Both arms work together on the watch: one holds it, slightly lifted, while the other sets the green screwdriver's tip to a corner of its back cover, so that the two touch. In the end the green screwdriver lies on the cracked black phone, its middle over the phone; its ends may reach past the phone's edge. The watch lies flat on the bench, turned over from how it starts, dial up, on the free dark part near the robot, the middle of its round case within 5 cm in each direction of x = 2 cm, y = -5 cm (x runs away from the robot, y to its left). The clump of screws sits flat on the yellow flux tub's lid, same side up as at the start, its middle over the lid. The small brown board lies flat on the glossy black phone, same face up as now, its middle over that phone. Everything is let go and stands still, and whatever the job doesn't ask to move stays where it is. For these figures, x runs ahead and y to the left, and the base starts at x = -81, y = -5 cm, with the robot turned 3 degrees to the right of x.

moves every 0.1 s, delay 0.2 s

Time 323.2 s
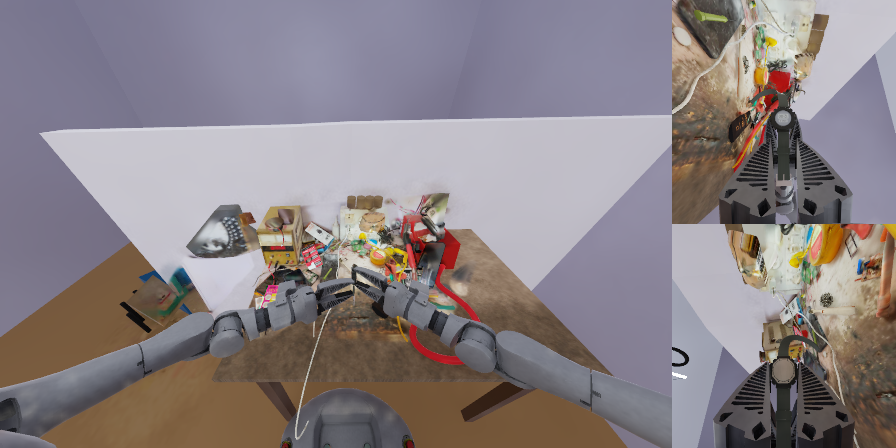C534 R518629357424509564497598483049e621579235 L511622346590509543503401514040e388564260 E500536

L503501502
L503501502
L502502502
L502502502
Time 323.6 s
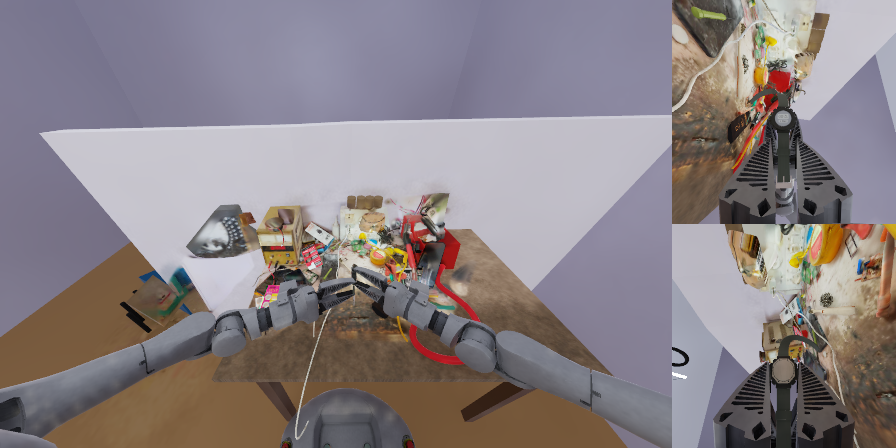C534 R518629357424509564497598483049e621579235 L512622347590509543503401514040e388565260 E500536

L502501503
L503501503
L503501502
L502501502
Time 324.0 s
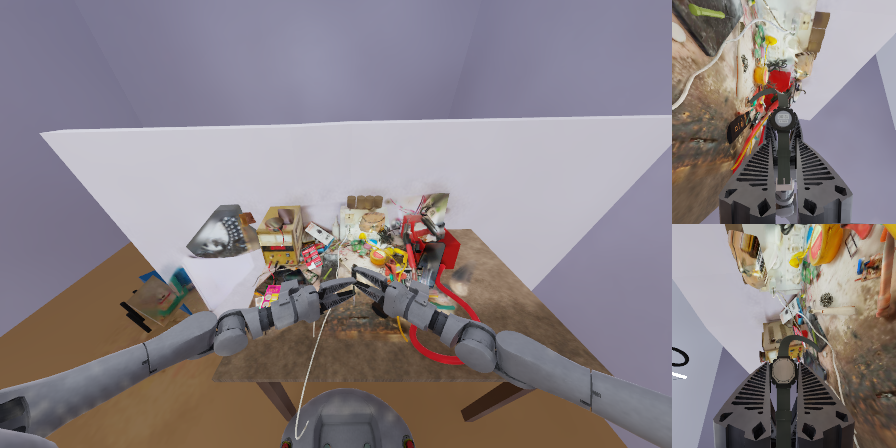C534 R518629357424509564497598483049e621579235 L512622347590509543503401514040e388566261 E500536

L501501502
hold
hold
hold
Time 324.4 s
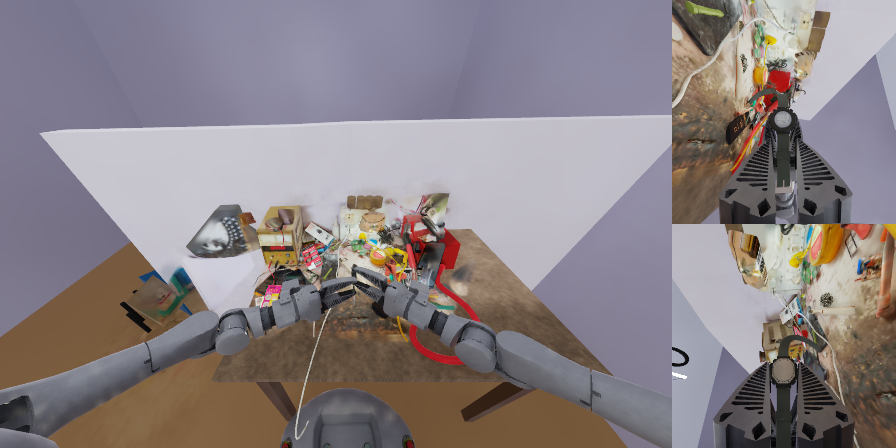C534 R518629357424509564497598483049e621579235 L513622348590509543503401514040e389566261 E500536

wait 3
L500501500500500499494
L500501500500500499494
L501498499500501499488
L501497498500501500488
L501498498500500500488
L501498499500500499488
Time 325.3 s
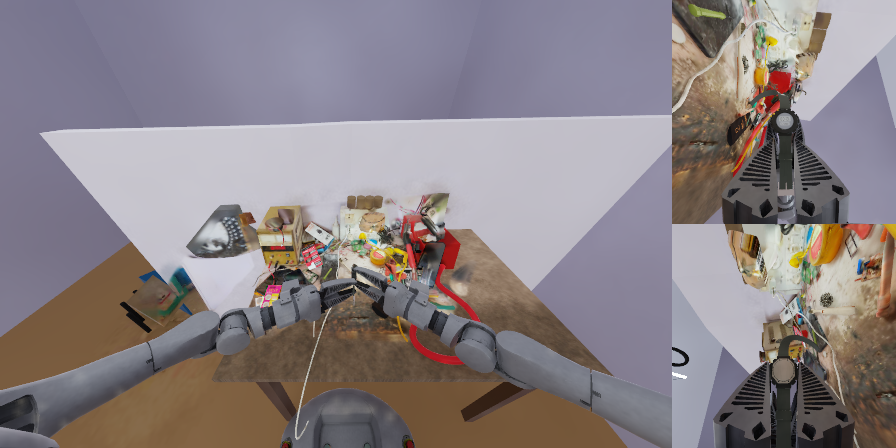C534 R518629357424509564497598483049e621579235 L513623348590509543503401514027e389567261 E500536

L500499500499500499489
L500499500499500500489
L500499499500500500494
L500499499500500500494
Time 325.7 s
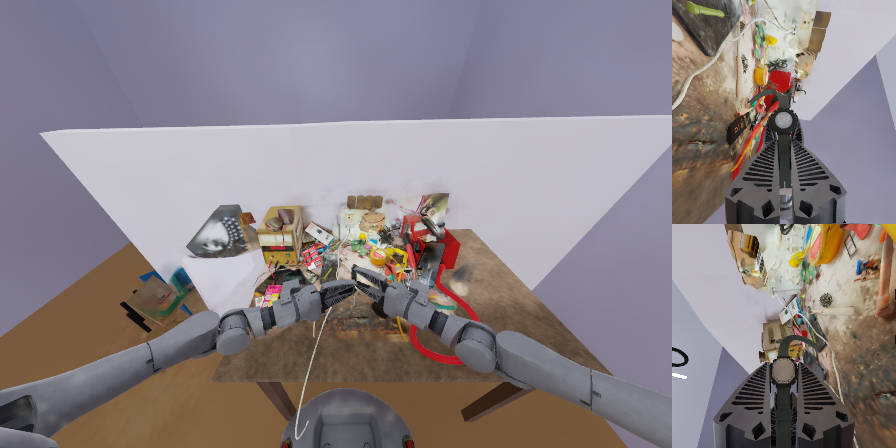C534 R518629357424509564497598483049e621579235 L513623348590509543503401514020e389567261 E500536

L500499500500500500494
L500499500500500500504
hold
hold
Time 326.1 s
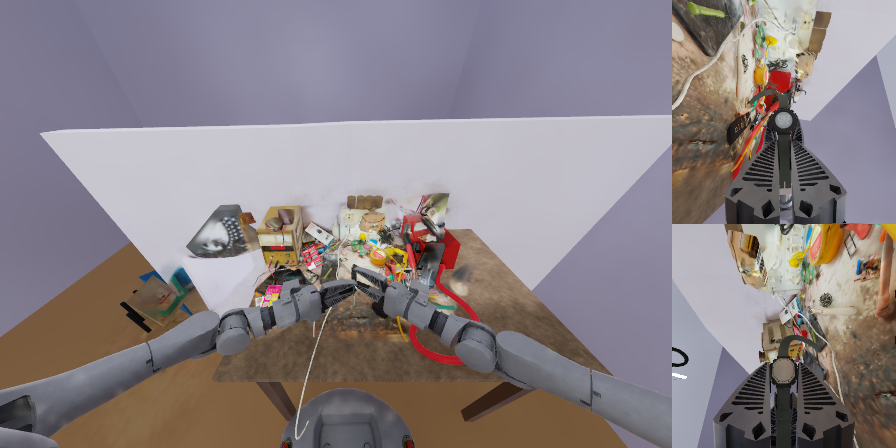C534 R518629357424509564497598483049e621579235 L513623348590509543503401514020e389567261 E500536

R500499500500501500526
R500499500500501500526
R501500500500500500517
R502502501
R501502501
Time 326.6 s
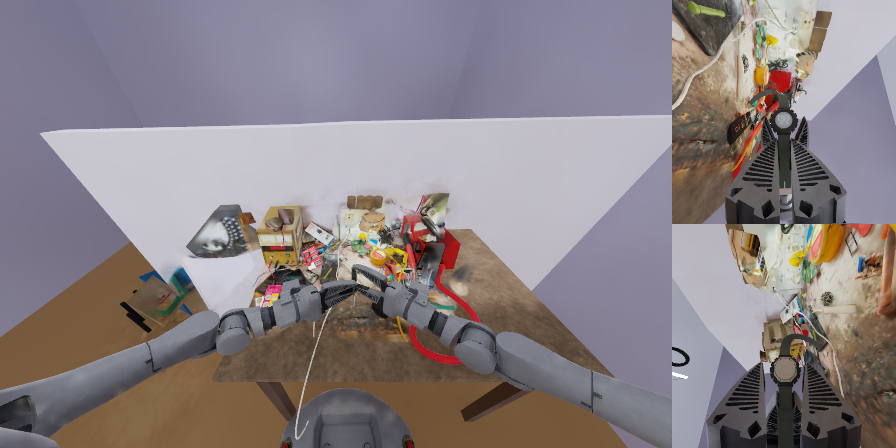C534 R517628356424509564497598483072e621579235 L513623348590509543503401514020e389567261 E500536

hold
hold
R505500497
R509500493
R511501489
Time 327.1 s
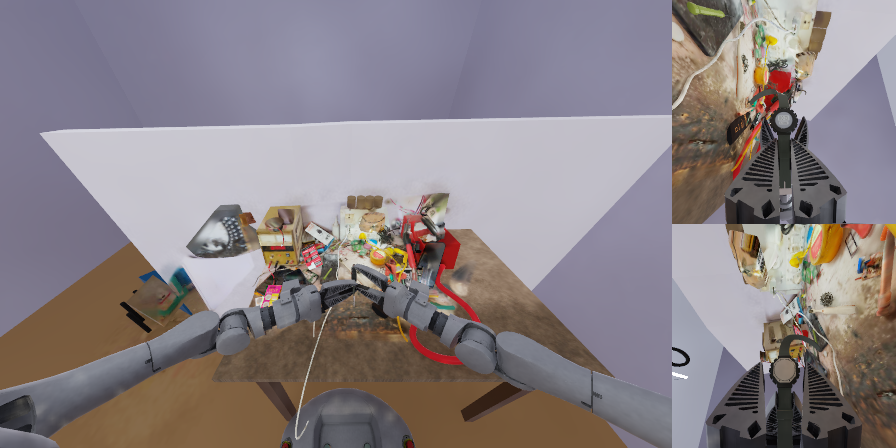C534 R518628356424508564497599483072e621579235 L513623348590509543503401514020e389566261 E500536

R511501488
R511501488
R512502488e504491490
R513502489e504492489
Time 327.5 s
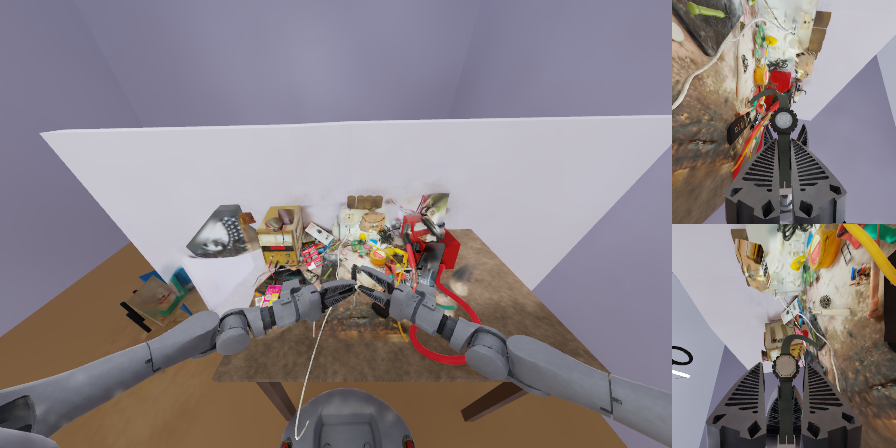C534 R521627353424508564496599483072e624575233 L513623348590509543503401514020e389566261 E500536

R510506485499499499500
R510505486
R511504490500495493500 L499504498503503506500
R512505494501492487500 L497509495507507513500
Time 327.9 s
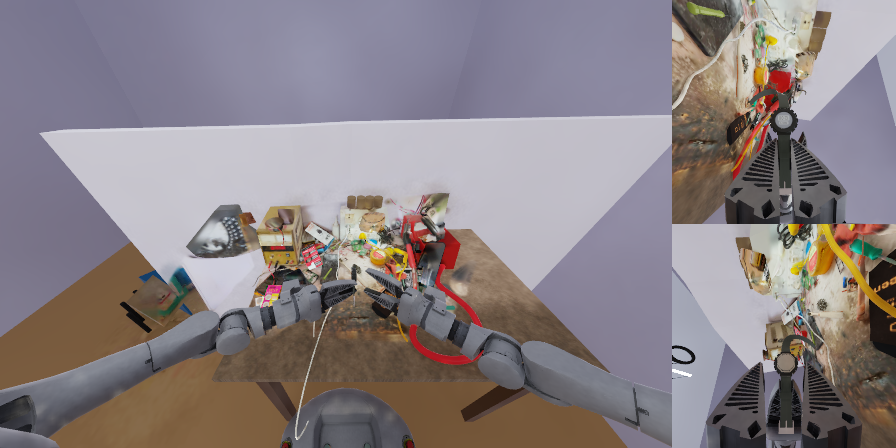C534 R526627350424508564497599484072e627570231 L513623348590509543503401514020e389566261 E500536

R510506498502489484500e508485509 L496511494509508517500
R508508500502488484500e503494507 L496511494509508517500
R508514497500489485500 L496511495509508517500
R508509501502489484500 L495510496509508518500
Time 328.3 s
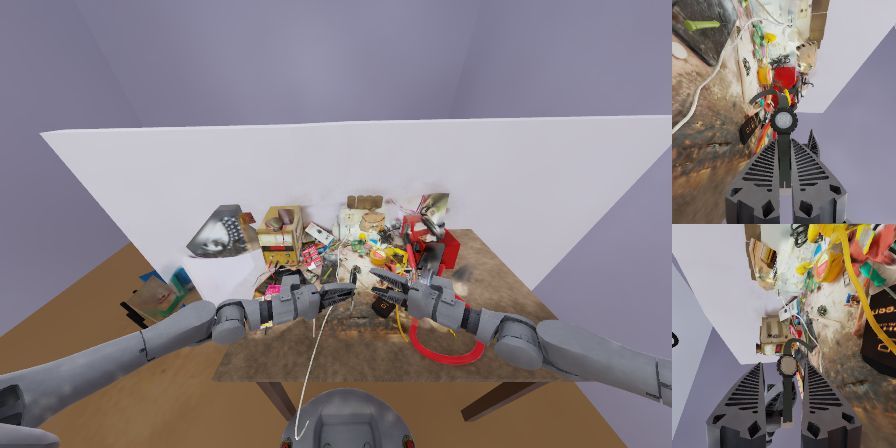C534 R531626350419519556515598488072e631563235 L513626346590521537521402505020e387562263 E500536

R509504505504488483500e501499515 L496510494509508518500
R509504506504488483500e497507514 L496511494509508517500e498493500
R508505505502489484500 L496511494509509517500e499497500
R508502508503489484500 L497513490508509517500
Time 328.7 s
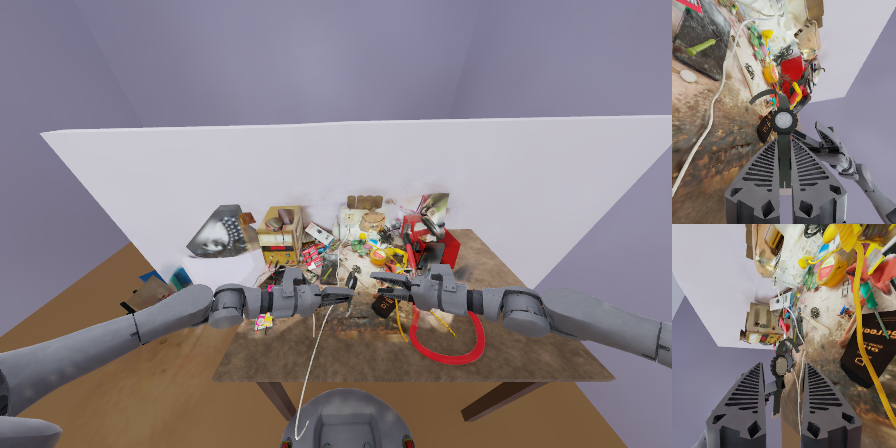C534 R535629350417537543538592495072e632561241 L511629344586539532544411490020e385556264 E500536

R510501509504488484500e494513522 L497512492509508517500
R510500510505488484500e490519523 L496510495509508517500
R507499509504489485500 L496510495509508517500
R507499509504489484500 L496511494509509517500
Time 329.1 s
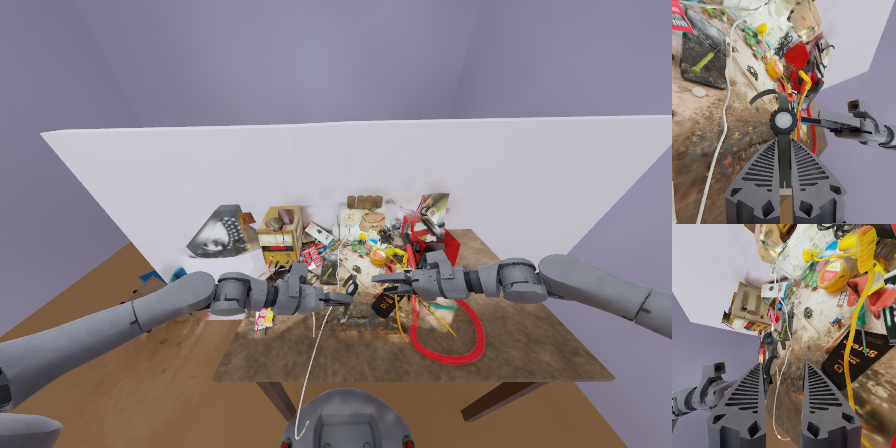C534 R538631352422554531558581506072e630564249 L510634341578556528562426475020e385554265 E500536

R509498512505489484500e489511533 L497511494509509517500
R509497513505489484500e487511534 L497510495509508517500e507511509
R507499510504488485500 L497509495509508516500e508513510
R508497512505488485500 L498509495509508516500
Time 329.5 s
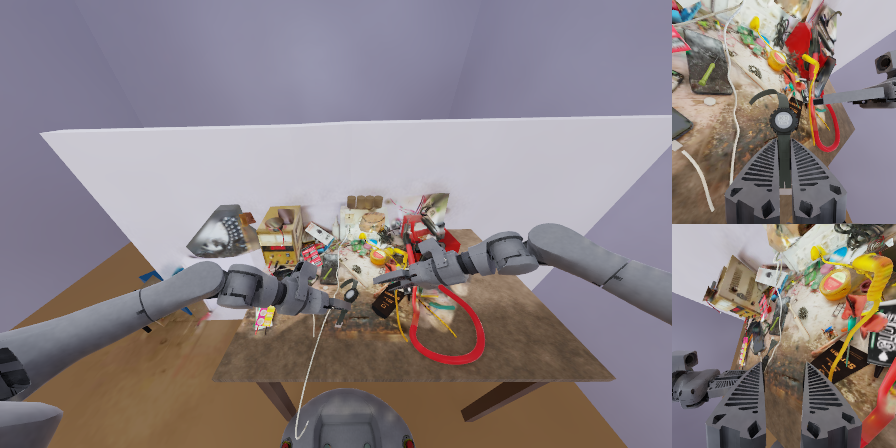C534 R541633354431570521573566520072e626568260 L509639339566570527574446460020e386555269 E500536

R509496513505489484500 L497510495509509517500
R509497512504489484500 L498508497509509517500
R508496512504488485500e493485534 L498508498510508517500
R507496512505488485500e494481532 L498507498510508516500
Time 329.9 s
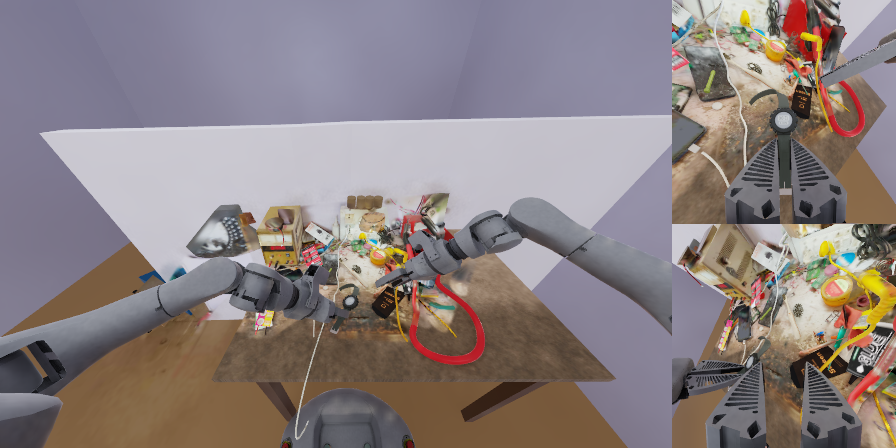C534 R545634356446583514581547535072e621569273 L507644336550581530579470447020e390560274 E500536

R511492517506490486500 L499507498508508514500
R508494513505492488500 L499507501507506511500
R506498510504493489500 L499507501506505509500
R503498506502494492500e498484516 L499508501504503506500e506493516
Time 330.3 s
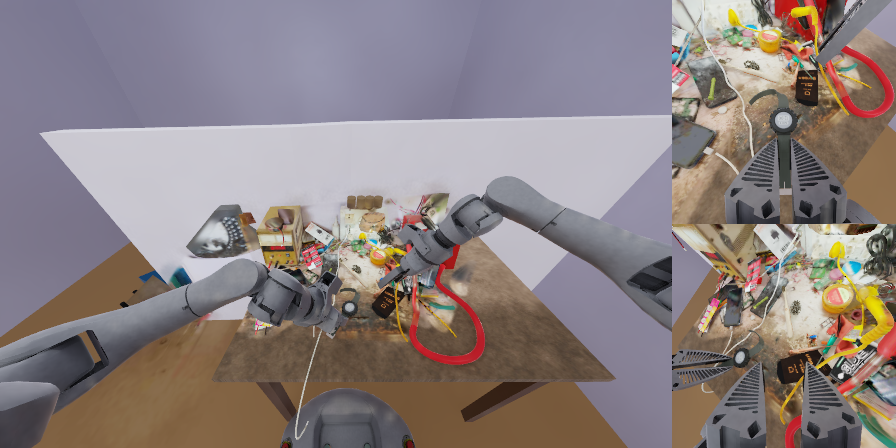C534 R547634359461592510582529549072e618564284 L506648334536587534577493437020e396565281 E500536

R503496507502495494500e500483513 L499505506503501503500e502491512
R505493512504497495500 L498503510
R504495510503497495500 L499506505
R503499506502497495500 L499507503
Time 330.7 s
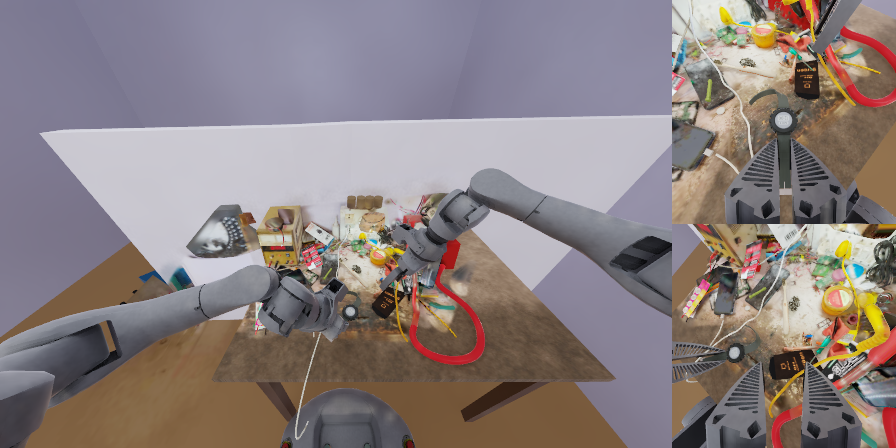C534 R548634359471595509580519557072e616560290 L506652333531588536575501434020e399564286 E500536

R504498506502497495500 L499507501500501501500
R503499504501498496500e502487506 L500506501e501495506
R502497505502498497500e502486506 L499506501e501494506
R502493510503499498500 L498502507
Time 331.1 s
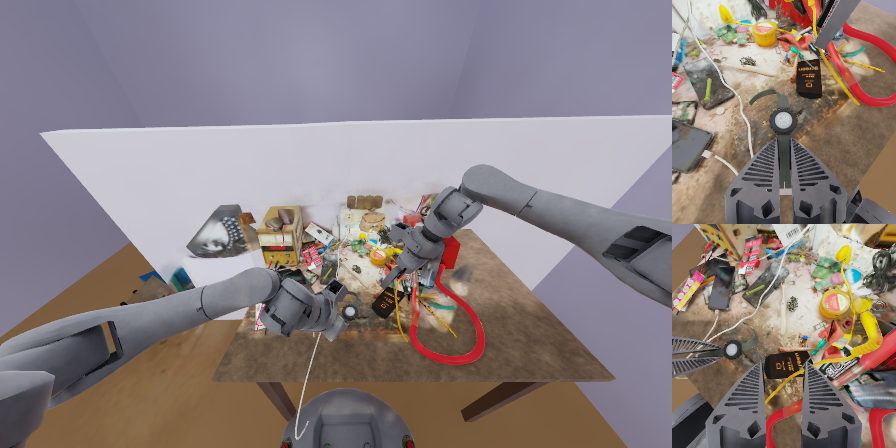C534 R549635360477597508579514560072e615557293 L506654333531588536575501434020e399565286 E500536

R503497507502499497500 L498503505
R503500505501499497500 L499504503
R502500502501498498500e502486504 L499505502
R502500502501498498500e504483504 L499505501
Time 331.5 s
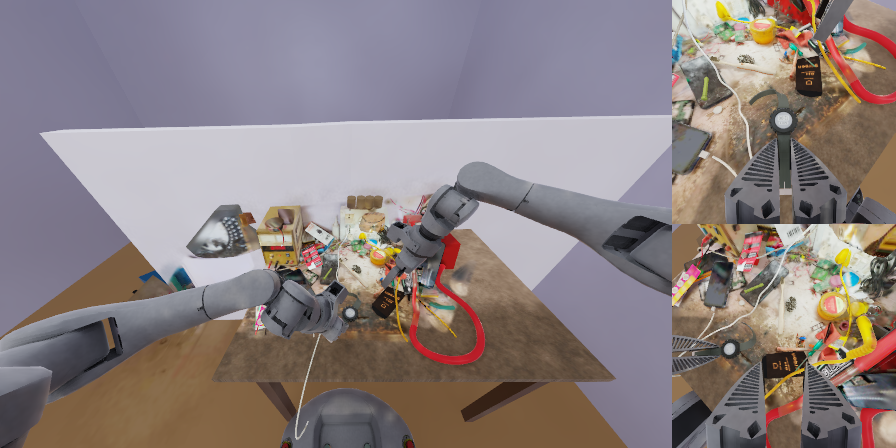C534 R550634362480597510578510562072e616553295 L506655333531588536575502433020e399563287 E500536

R502492511503500498500 L500504501e500495504
R502495509 L500504501e500494505
R500498505501499499500 L498500507
R501500503501499498500e501486504 L498502505
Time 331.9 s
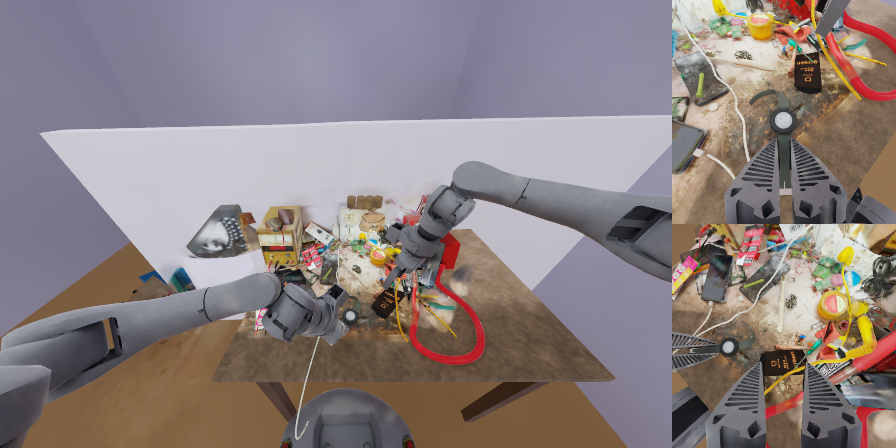C534 R550634361483598510576507564072e616549296 L507657332531588536574501433020e400563287 E500536

R502500503e502483504 L498503503
R500491512503499499500 L499504503
R501495509502499498500 L499504502
R502500503 L499504501
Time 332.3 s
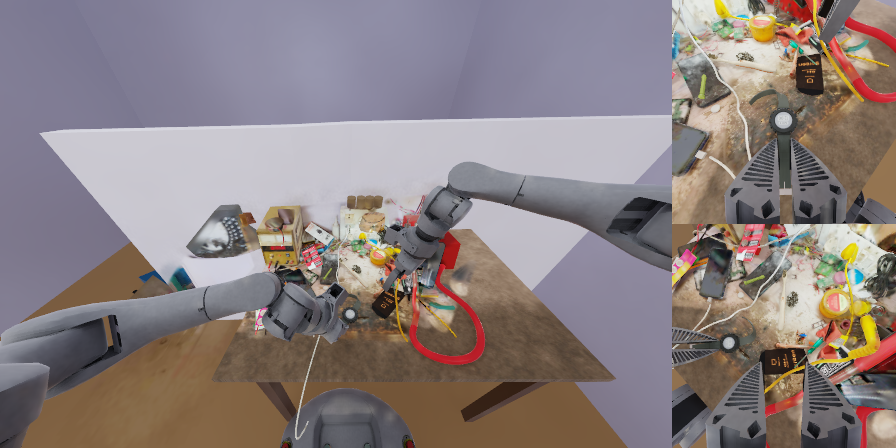C534 R550634361484598509575506566072e616546298 L506657333531588536575502433020e399562288 E500536

R502500502501499498500e501487503 L500504501
R503500501e502484503 L500504501e501496504
R499492510503500500500 L500503501e501496504
R499495508 L499499507
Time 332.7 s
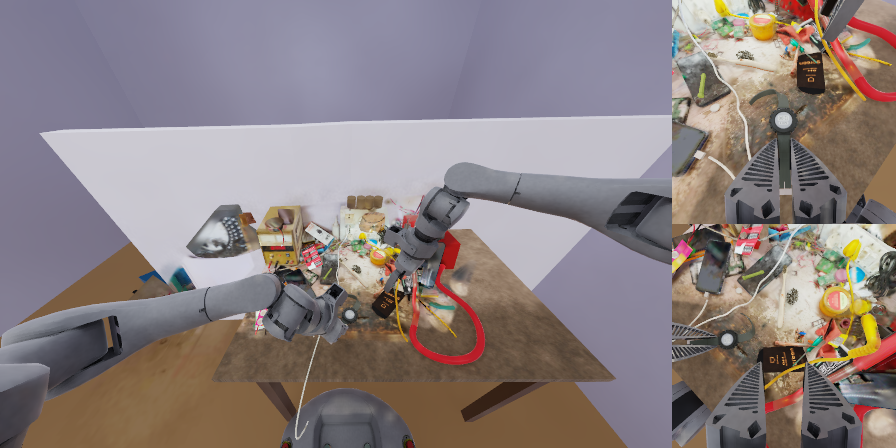C534 R551635361487599508574504567072e616544299 L506659333531588536575501433020e400563288 E500536

R500499504 L499500504
R500500503 L499500503
R500500503 L499500503
R501500503 L499500503
R501500503 L499500503
R501500503 L499500503
R501500503 L499500502
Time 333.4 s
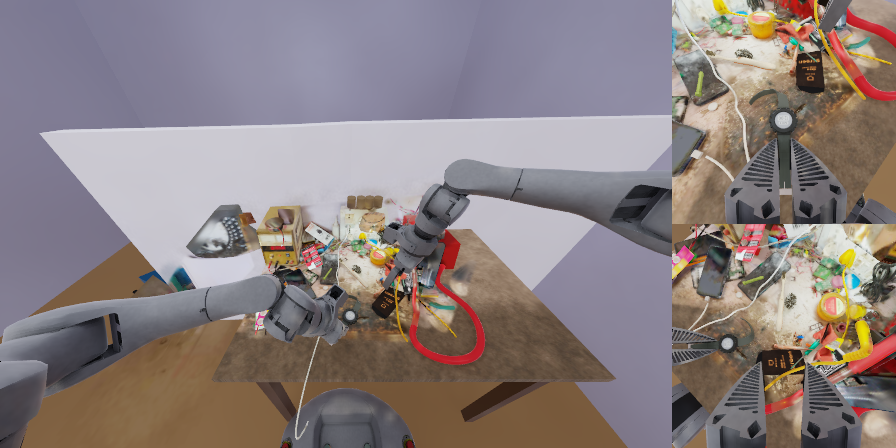C534 R551634362487599510574503567072e616541299 L506659333531588536575501433020e400562289 E500536

R501500502
R501500502
R500500502
R500500502
R501500502
R501500502
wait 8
L500500500501500500516
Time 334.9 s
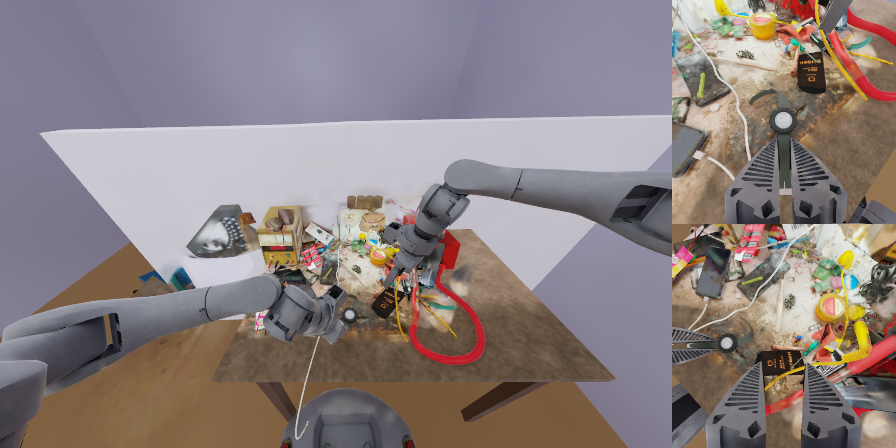C534 R551634363487599511574503567072e616541299 L506659334530588537575502433020e400562289 E500536

L500500500501500500516
L500501498500500500511
hold
hold
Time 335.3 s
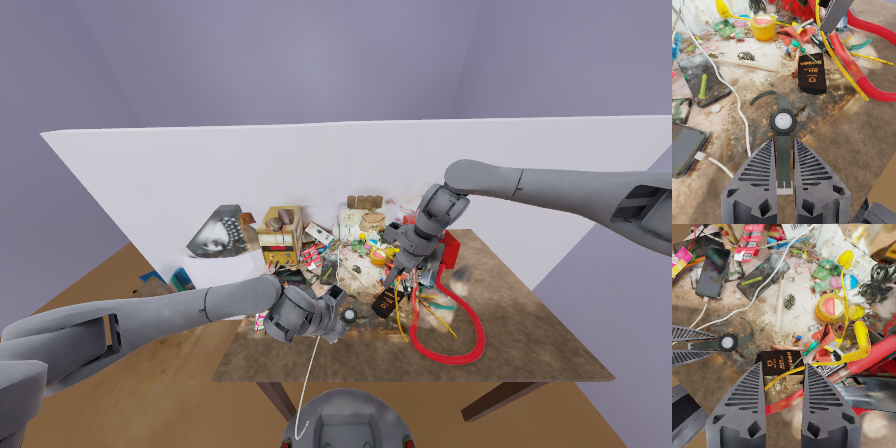C534 R551634363487599511574503567072e616541299 L506659334530588538575503434033e400562289 E500536

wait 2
L500491499
L500482500
L505473519501503498500
L508469536503507497500
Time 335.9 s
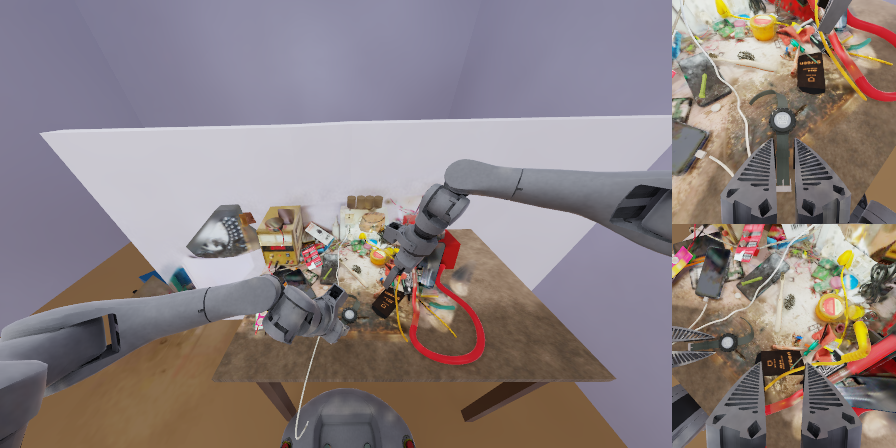C534 R551634363487599511574503567072e616541299 L506657333530588537575502434034e399561289 E500536

L509468546504509497500
L509468549504509497500
L509468551504509496500
L509468550504509496500
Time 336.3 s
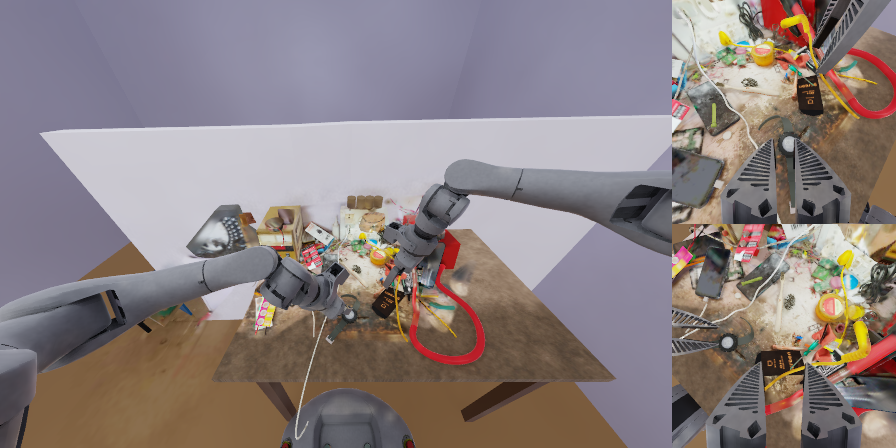C534 R551634363487599511574503567072e616541299 L510646346538585537568501427034e399554293 E500536

L509468549504508496500
L510467550504508496500
L510467550504509496500
L510467548504509497500
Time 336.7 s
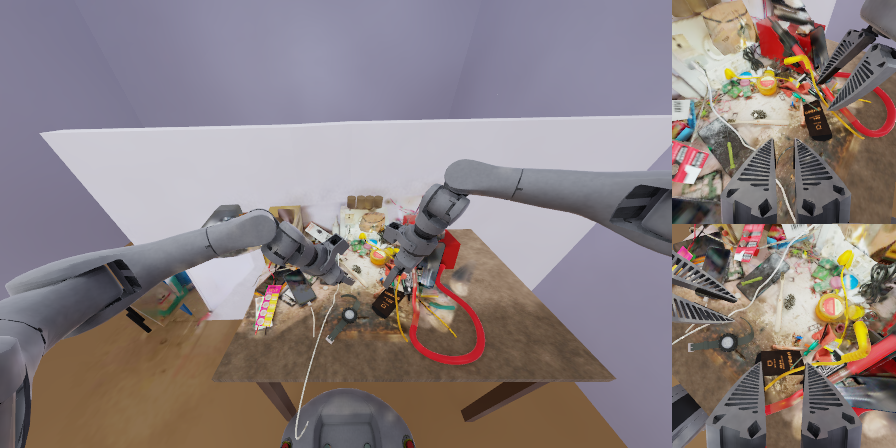C534 R551634363487599511574503567072e616541299 L514633365548580535559501419034e401546299 E500536

L507478530503505498500
L504489512
L501498501
hold
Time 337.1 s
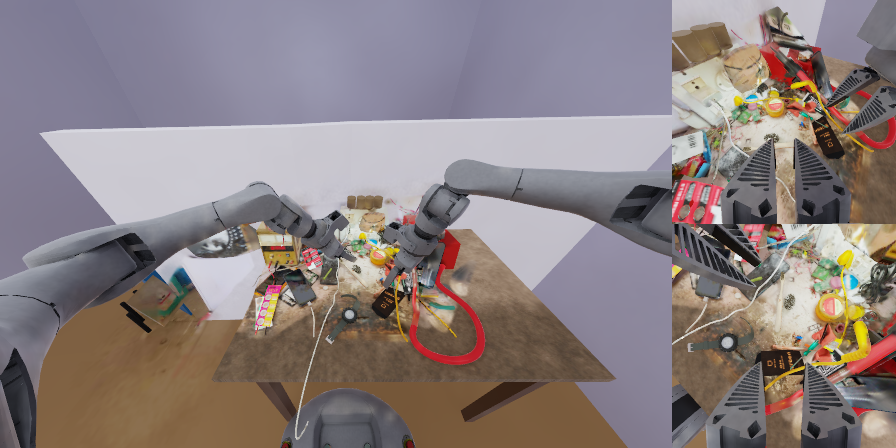C534 R551634363487599511574503567072e616541299 L517624379554577534551503414034e405540304 E500536

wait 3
L502505503500500500534
L503510506500500500534
L504512506499501500518
L504511505
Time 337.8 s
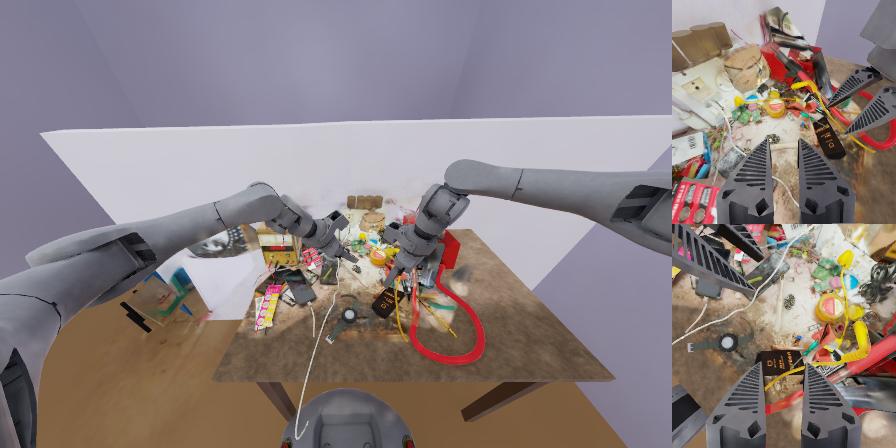C534 R551634363487599511574503567072e616541299 L517625380554577534551503414057e405540304 E500536

L504509506
L504510507
L504512507
L503511505
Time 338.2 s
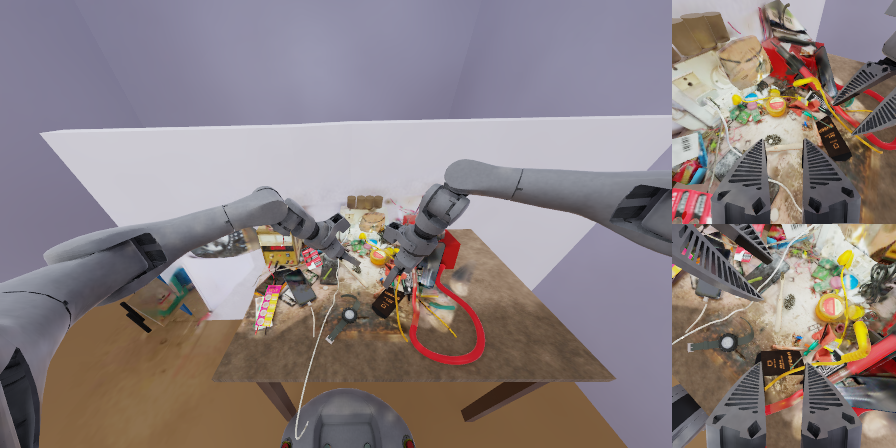C534 R551634363487599511574503567072e616541299 L518629383554577533550502413067e408541306 E500536

L504511504500501500500
L504512505
L504512506
L504510505
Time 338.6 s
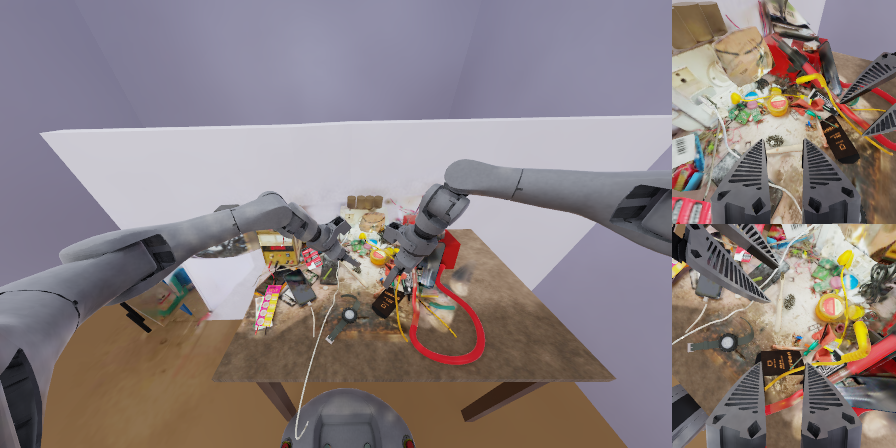C534 R551634363487599511574503567072e616541299 L519634386554577533549503413067e410543308 E500536

L504511505499501500500
L504513505
L504512507
L504509506
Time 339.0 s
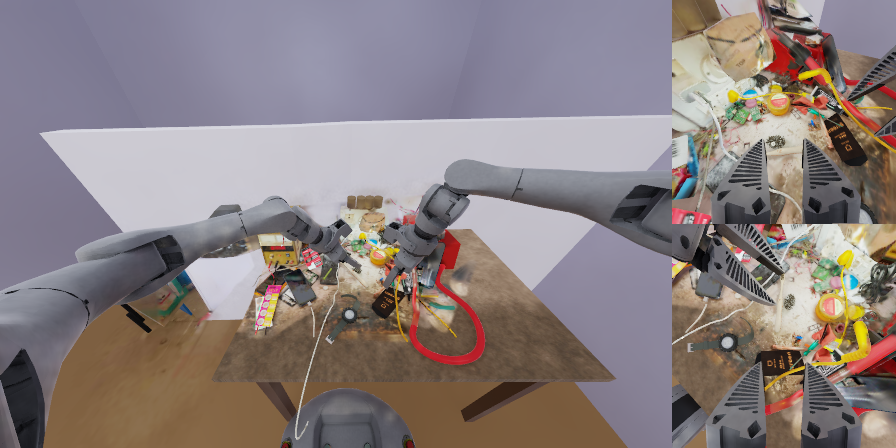C534 R551634363487599511574503567072e616541299 L520639388554577532549502413067e413544309 E500536

L504510505500501500500
L504512506
L504513507
L504510505
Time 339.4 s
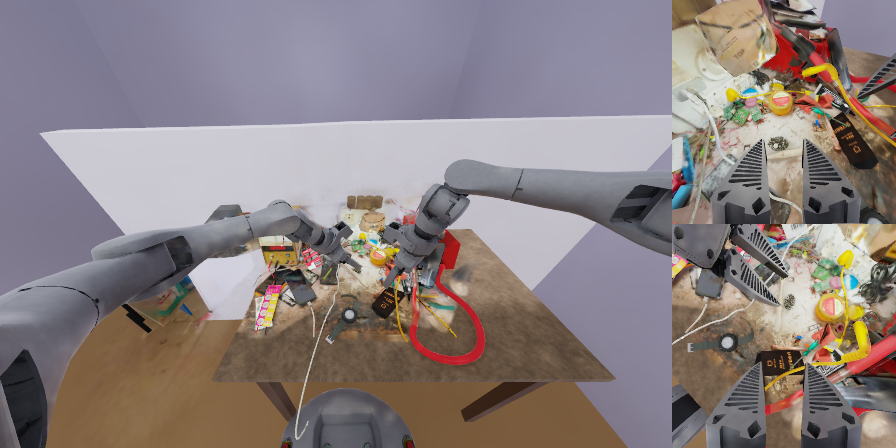C534 R551634363487599511574503567072e616541299 L522643391555578532548502412067e417545311 E500536

L504510503499501500500
L504511504
L503510505e509508501
L504508505e507508501
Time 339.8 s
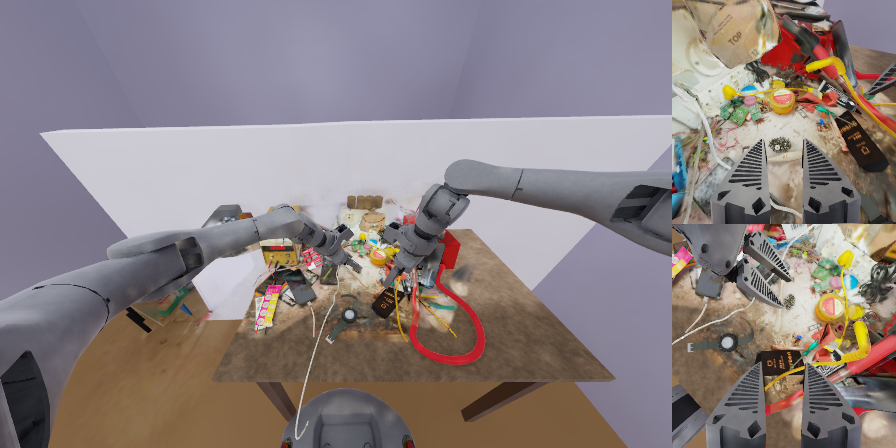C534 R551634363487599511574503567072e616541299 L523647393555578531547502412067e420547312 E500536

L503508501
L503507501
L503507501
L503508500
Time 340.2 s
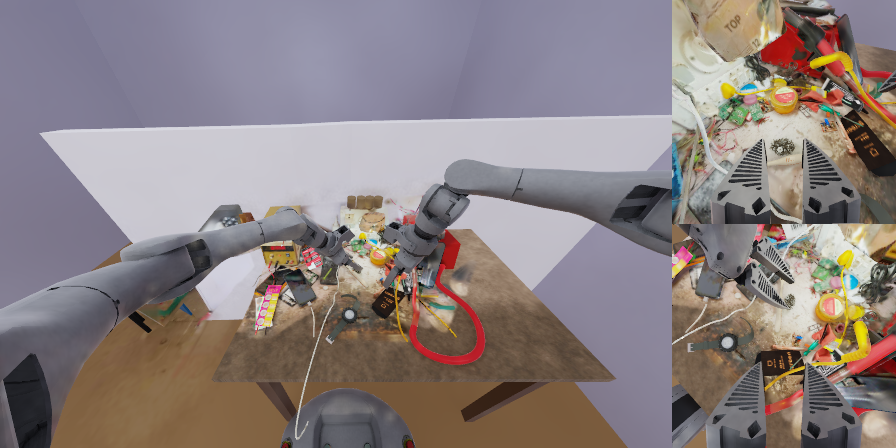C534 R551634363487599511574503567072e616541299 L523650395555578531547502412067e423549313 E500536

L502507500
L502507499
L502507500
L502506500500501500500
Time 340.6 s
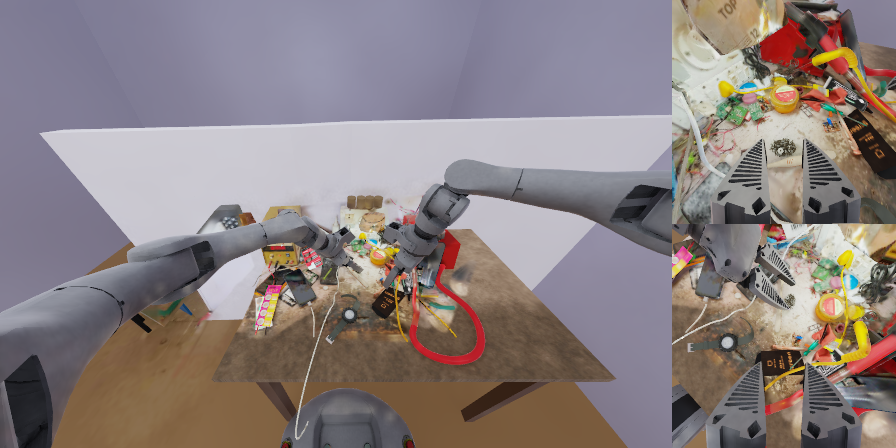C534 R551634363487599511574503567072e616541299 L524653395555578531547502412067e425550313 E500536

L501505499
L501504499
L501505499
L502505499
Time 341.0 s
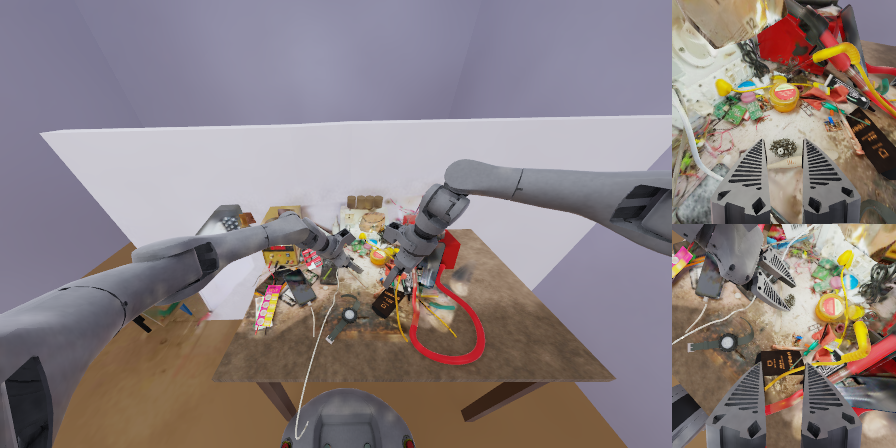C534 R551634363487599511574503567072e616541299 L525654396555578531546502411067e426551314 E500536

L502504499
L501504499
L501504499
L501504499
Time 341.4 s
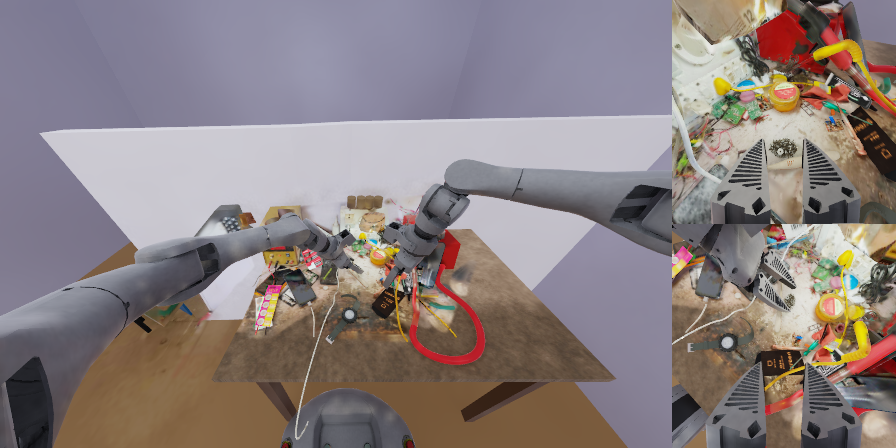C534 R551634363487599511574503567072e616541299 L525656396555578531546502411067e427551314 E500536

L501504499
L501504499
L501504499
L501503499
